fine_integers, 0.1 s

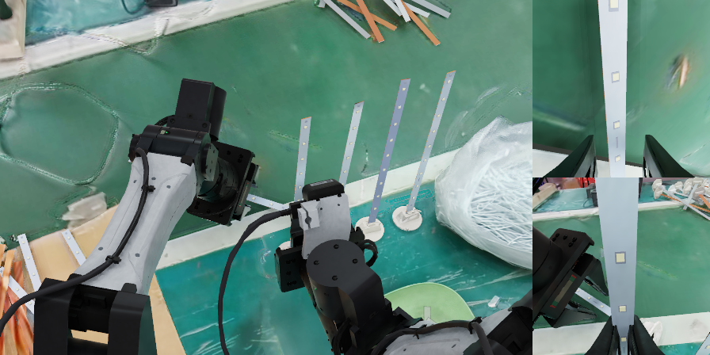R 387 -145 114, 96 -2 -27, -3 -100 -5, 9. L 488 -105 20, 17 -42 -89, 69 -59 42, 31. Camera 2 4 848, 51 -15 -84, -32 -95 -3
38684,-14544,11392,-24804,926,-18868,865,48800,-10473,2044,24439,10644,-171,3074

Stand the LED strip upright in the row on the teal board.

38709,-14427,11073,-24938,767,-18685,0,48782,-10870,560,24587,10675,-79,2611
